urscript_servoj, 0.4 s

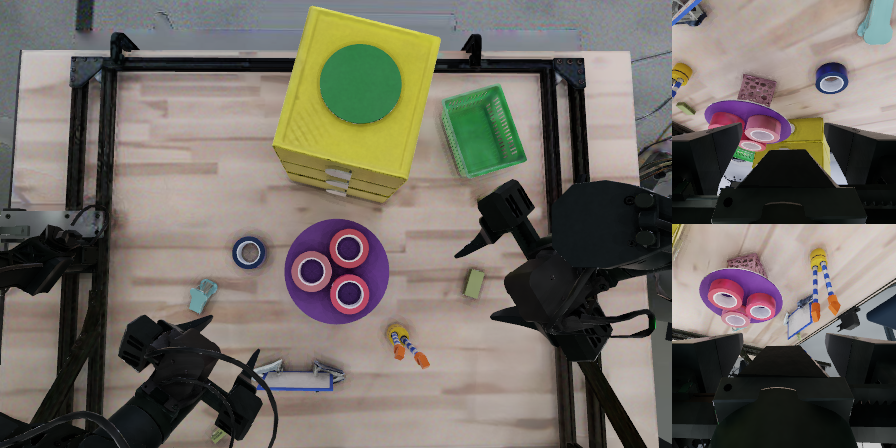R joints -4 68 74 -64 -19 -28, -34 -177 265, -29 53 -80, -87 -49 -1, 78. L joints -36 99 84 -72 -33 -94, -117 143 182, 42 -38 -83, 53 84 -11, 78. Camera 1 3 699, 8 -2 -100, 0 -100 2
servoj([-0.0650, 1.1953, 1.2985, -1.1234, -0.3230, -0.4896]) # right
rq_move(2) # right
servoj([-0.6274, 1.7235, 1.4742, -1.2610, -0.5829, -1.6374]) # left
rq_move(2) # left

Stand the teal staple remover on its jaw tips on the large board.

rq_move(0) # right
servoj([-0.7053, 1.7727, 1.3682, -1.2263, -0.6017, -1.7677]) # left
rq_move(1) # left
